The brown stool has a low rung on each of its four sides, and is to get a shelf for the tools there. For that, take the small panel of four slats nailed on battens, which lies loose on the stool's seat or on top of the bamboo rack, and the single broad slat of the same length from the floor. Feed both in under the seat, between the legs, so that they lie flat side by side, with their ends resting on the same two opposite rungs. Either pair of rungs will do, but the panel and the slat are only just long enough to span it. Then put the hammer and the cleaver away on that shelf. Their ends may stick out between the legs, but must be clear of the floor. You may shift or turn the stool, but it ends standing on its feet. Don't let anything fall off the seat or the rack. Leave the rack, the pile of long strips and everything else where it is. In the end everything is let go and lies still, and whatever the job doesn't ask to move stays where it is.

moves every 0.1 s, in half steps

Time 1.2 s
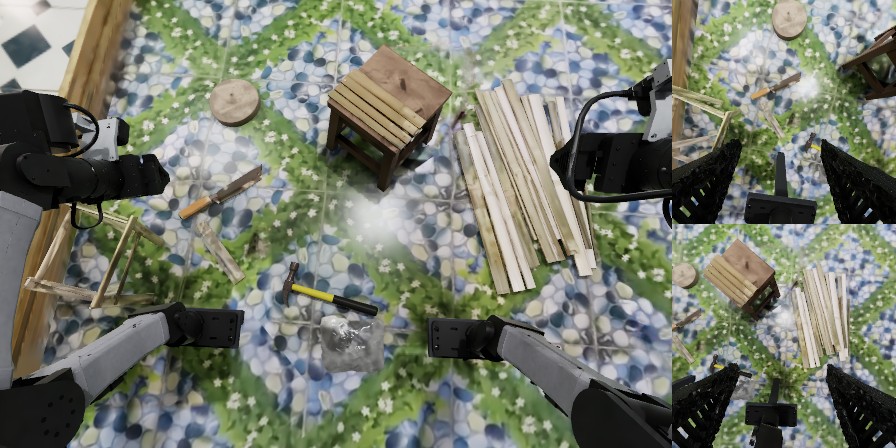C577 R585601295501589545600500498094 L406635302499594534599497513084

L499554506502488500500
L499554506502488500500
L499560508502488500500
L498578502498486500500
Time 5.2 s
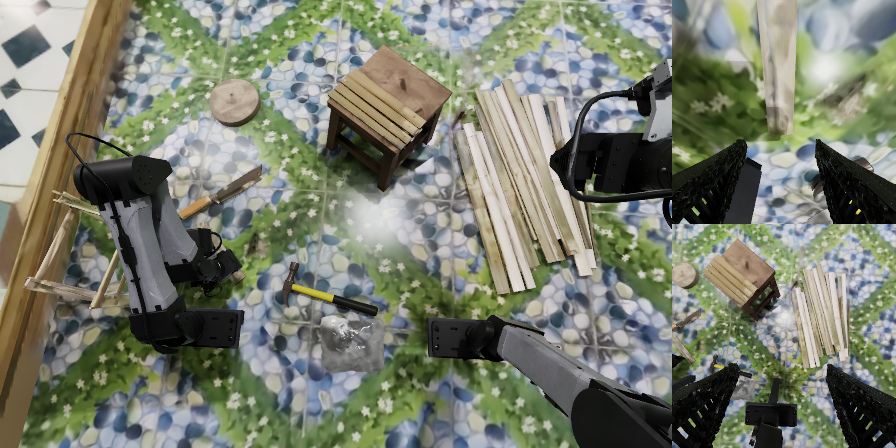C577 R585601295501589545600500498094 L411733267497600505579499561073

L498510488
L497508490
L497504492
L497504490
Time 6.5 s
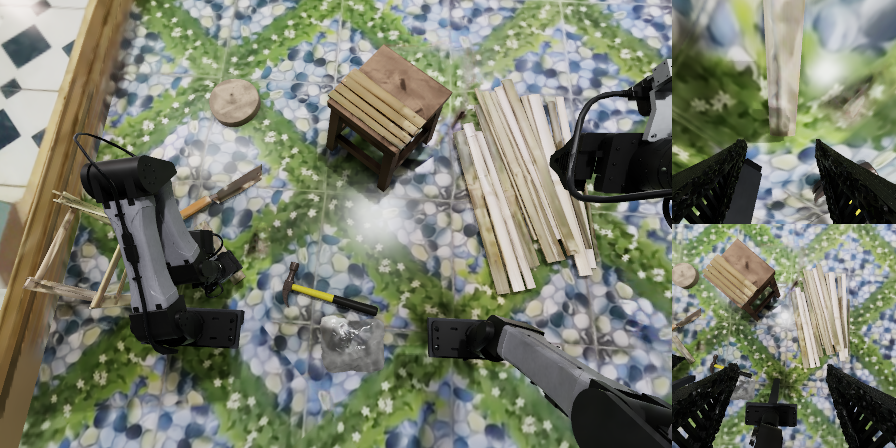C577 R585601295501589545600500498094 L411734266495600505577500563073

L497538506500502498500
L495552505
L495550505
L493542511
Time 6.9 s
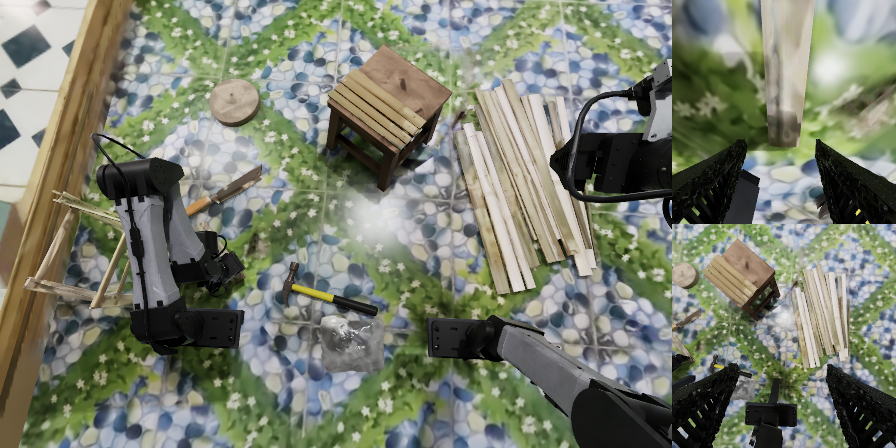C577 R585601295501589545600500498094 L411741266496600502577502564073

L494534515
L496520515504504499500
L497516510
L499516508
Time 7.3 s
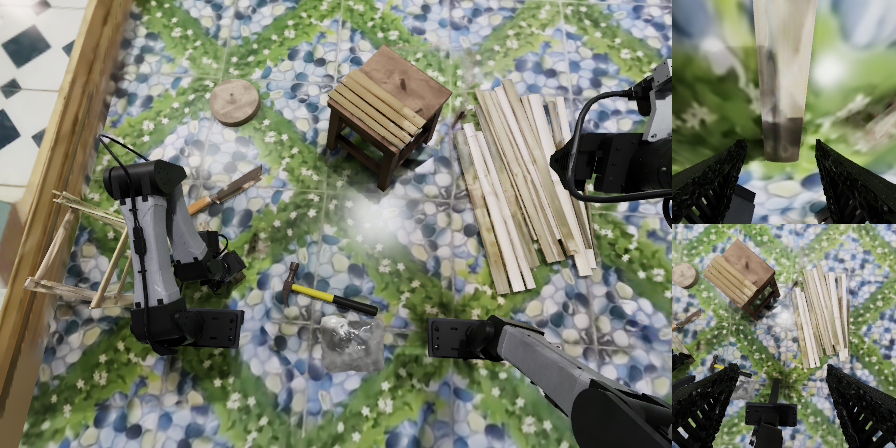C577 R585601295501589545600500498094 L410746267495600504577501564073

L500518500
L500518500
L501518504
L499516506
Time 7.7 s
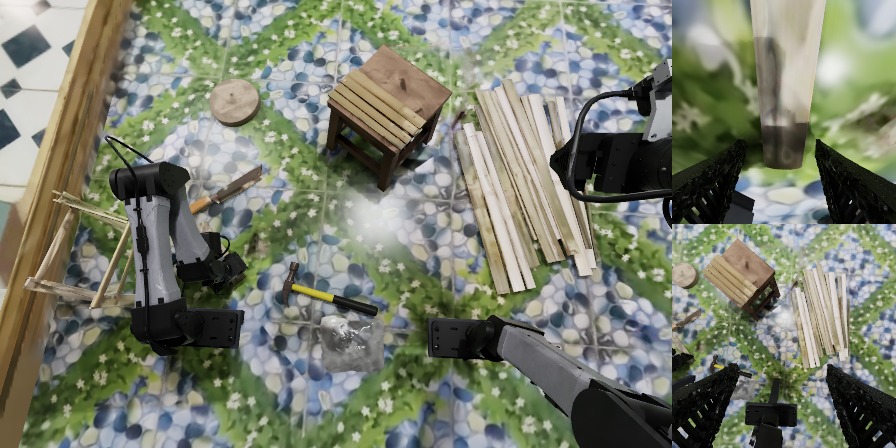C577 R585601295501589545600500498094 L410749266496600502577502564073

L499510508
L499504506
L499500508
L499500508
L499500508
L499500508
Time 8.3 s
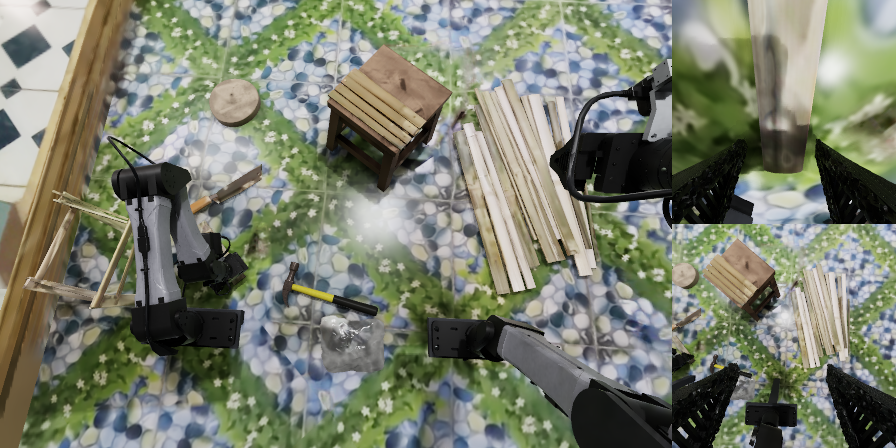C577 R585601295501589545600500498094 L410750267495600503577502563073

L499500506
hold
hold
hold
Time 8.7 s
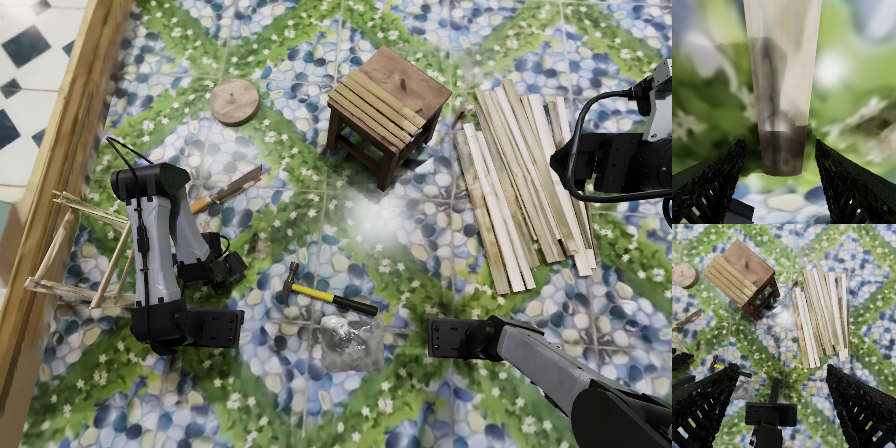C577 R585601295501589545600500498094 L410750267495600504578501562073

hold
hold
L502502498
L502502498
L502502500500498498460
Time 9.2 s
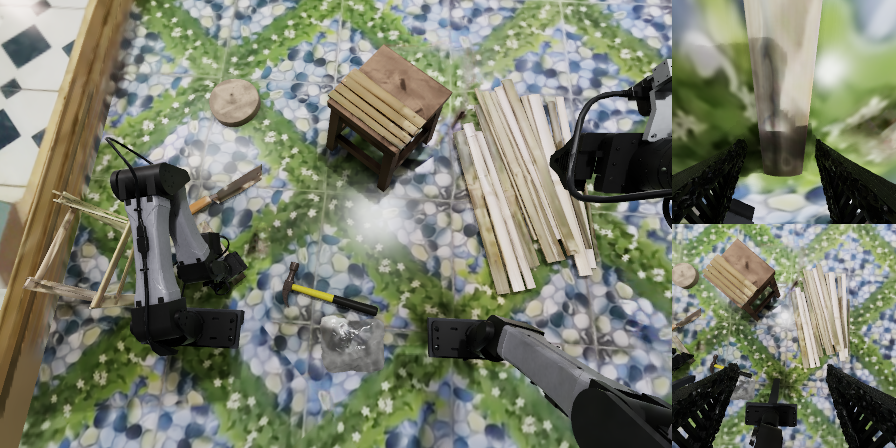C577 R585601295501589545600500498094 L410750267495600504578501562073

L502502500500498498460
L500502500498498500460
L500502498498500500460
L500502498498498500460
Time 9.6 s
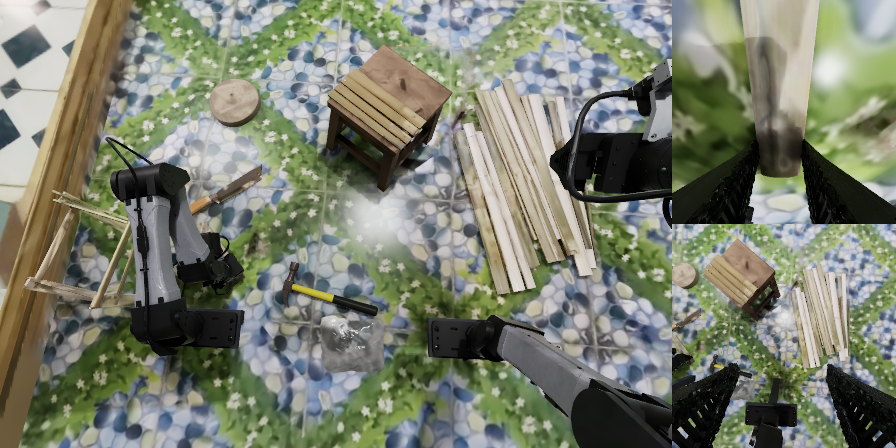C577 R585601295501589545600500498094 L410750267496600504578501562044

L500502500498500500460
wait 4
L502494500
L502484500
L502472498
L499462496496498499490
L499450494
L499444496
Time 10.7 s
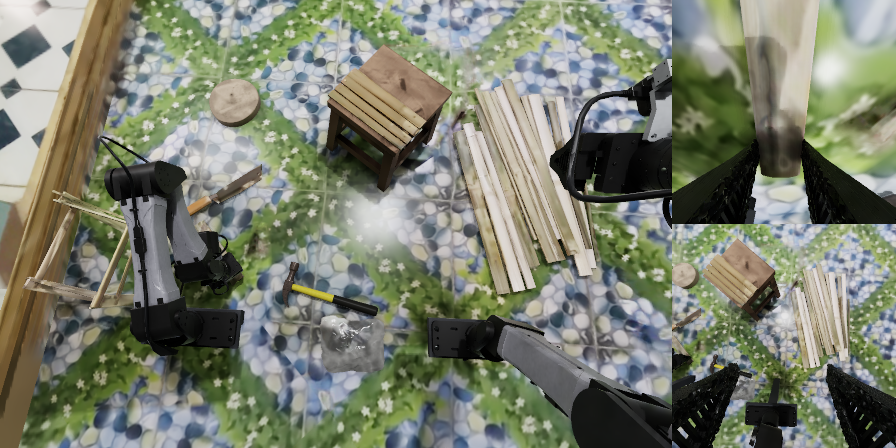C577 R585601295501589545600500498094 L410747268496600504578501563044

L501444492
L504446485494498499490
L514448498494502499490
L522450513494506499490
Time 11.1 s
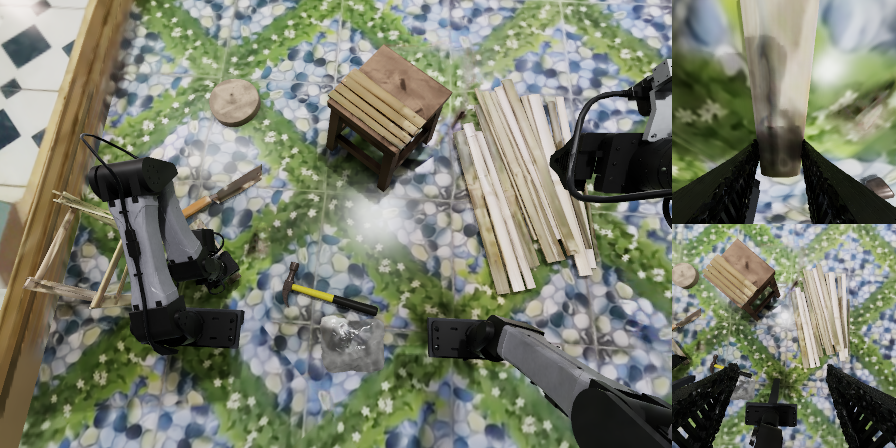C577 R585601295501589545600500498094 L410740268496600503578501562044

L543460531496514501490
L561468536494520501490
L567478535492520501490
L566488543492518501490
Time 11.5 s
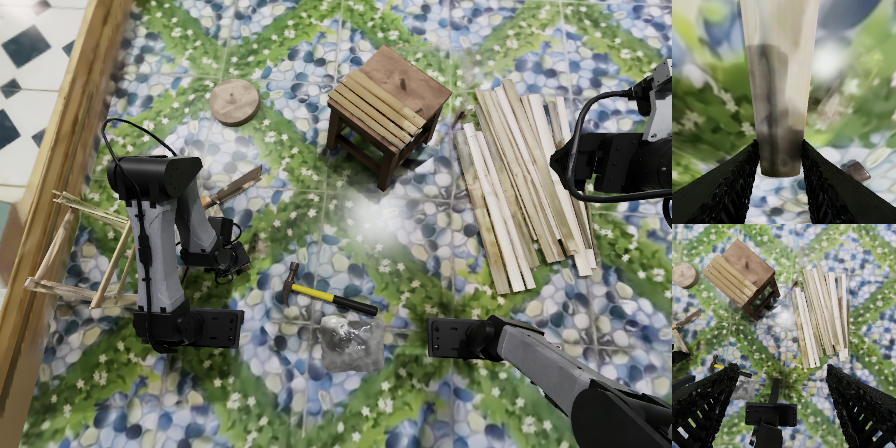C577 R585601295501589545600500498094 L418737275497600504586501551044

L564492544492516503490
L566496539492516503490
L569500531491518505490
L569502529491520505490
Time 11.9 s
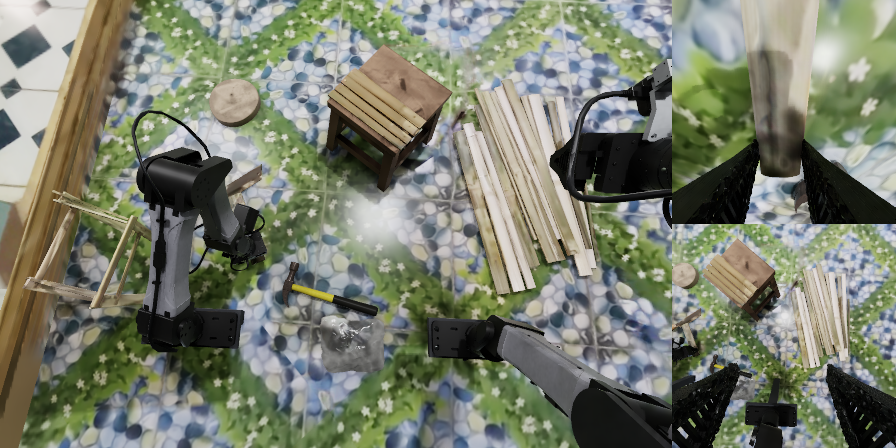C577 R585601295501589545600500498094 L431739284497600503593501537044

L562502524491518505490
L560502526491518505490
L557504520489518508490
L561508520489520508490
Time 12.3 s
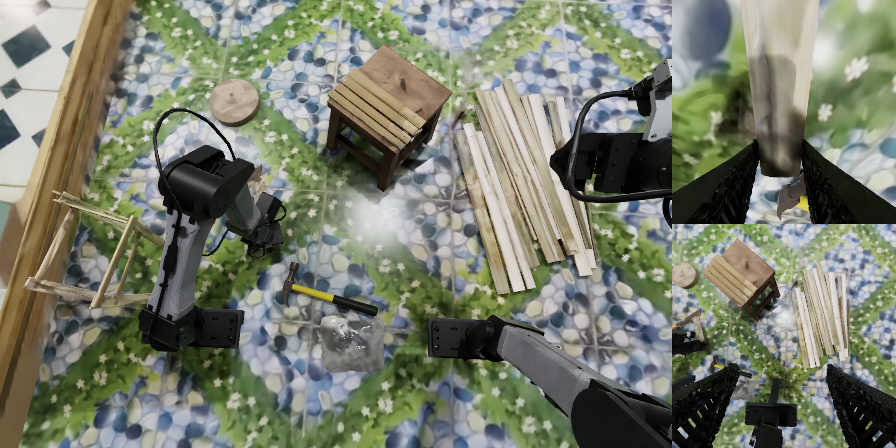C577 R585601295501589545600500498094 L444741293498600504597501526044

L538506501489514508490
L536508495487514508490
L538506495485516508490
L556508511487520508490
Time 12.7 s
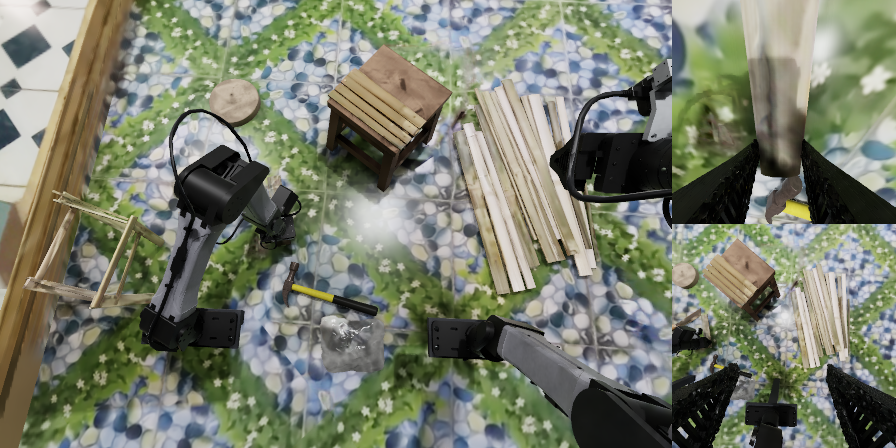C577 R585601295501589545600500498094 L452742298498600503598502518044

L545502506489518506490
L545496504491518505490
L542496500489520506490
L556494511491524505490
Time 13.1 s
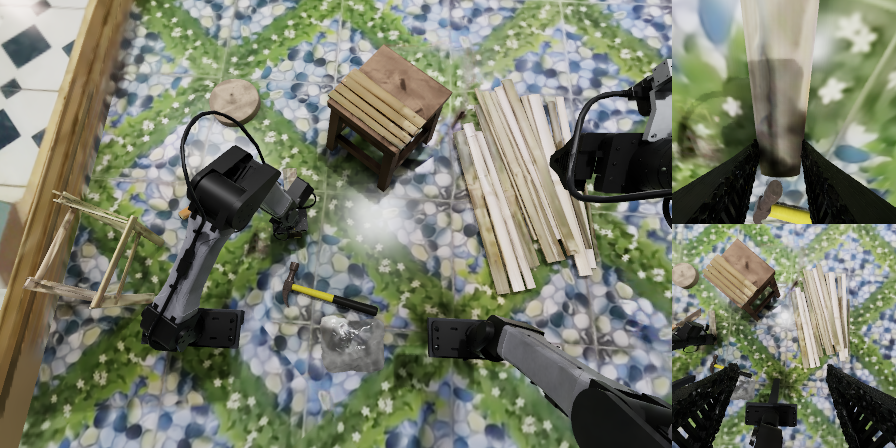C577 R585601295501589545600500498094 L462742304498600504599502510044

L552494509492522503490
L546514510496520503490
L537538507496516503490
L524542499496512503490
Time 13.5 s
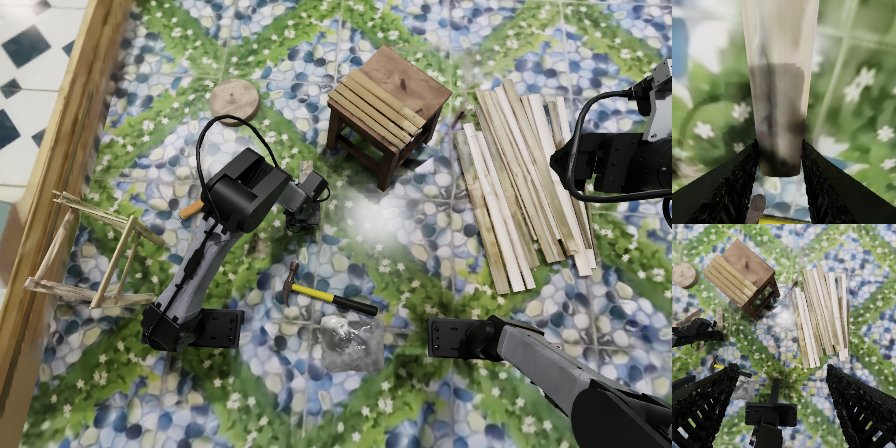C577 R585601295501589545600500498094 L470744310500600506600500502044

L513538492496508503490
L507532491
L508526497
L505520495
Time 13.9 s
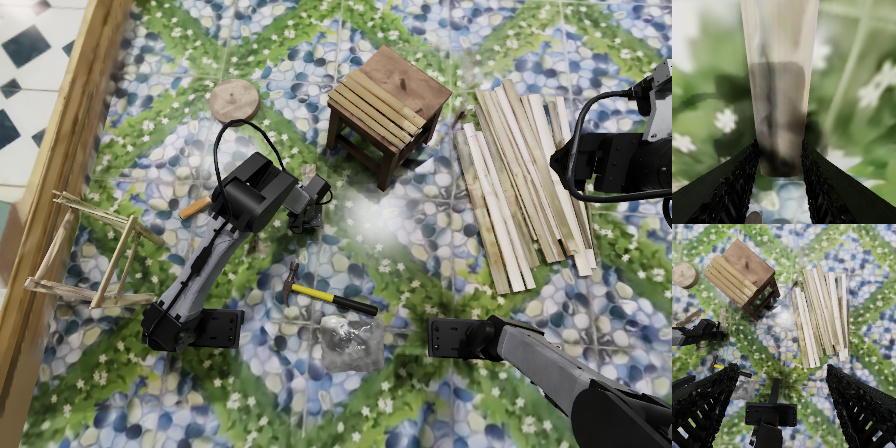C577 R585601295501589545600500498094 L471750310499600505600501501044

L505508495
L505506495
L505506495500504500529
L505504493500504500529
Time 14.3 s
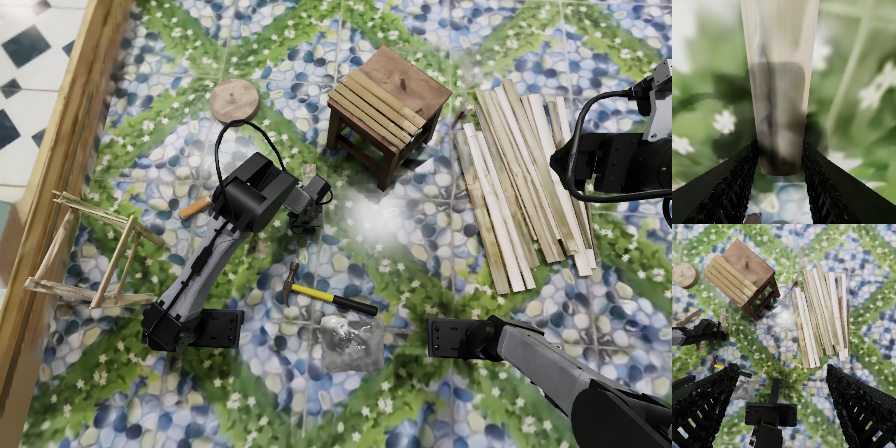C577 R585601295501589545600500498094 L471750310499600505600501501059

L505504493500504500526
L505504493
L505504493
L503502495
L503502495
L512480513516502498500
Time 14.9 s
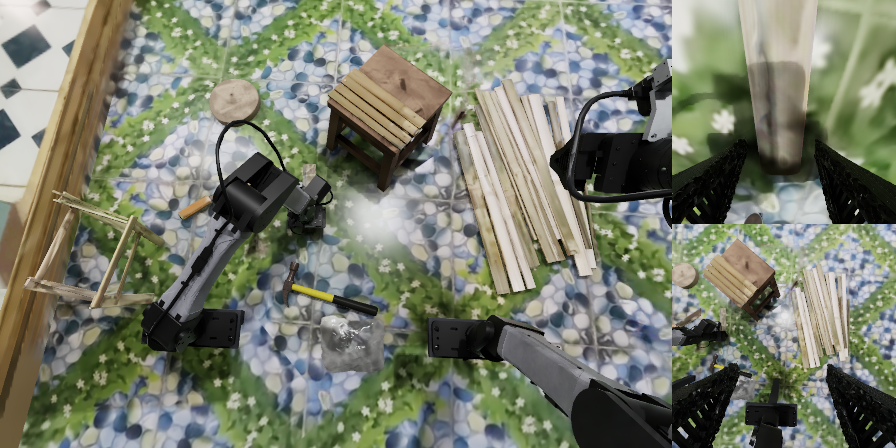C577 R585601295501589545600500498094 L471750310499600505600501500072

L518458528530500496500
L518446526546498496500
L518434532556494494500
L515436536566492493500
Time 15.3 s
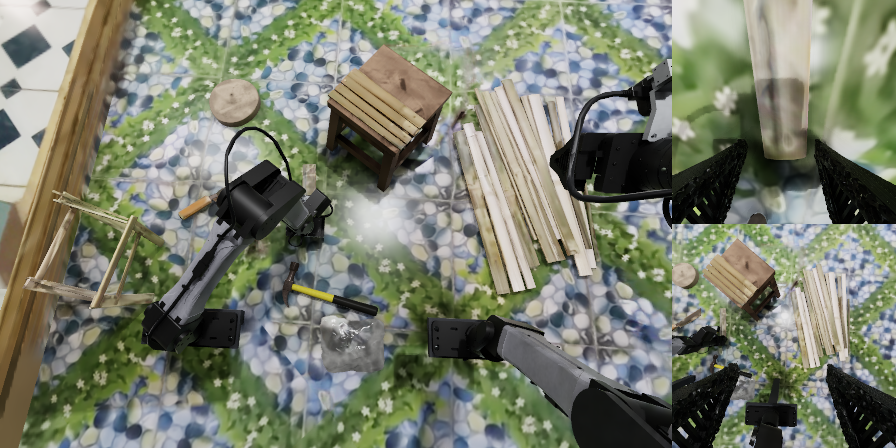C577 R585601295501589545600500498094 L470750304497599513600503496072

L516438546573488490500
L515436552577486489500
L517432552577486487500
L517434552577486487500
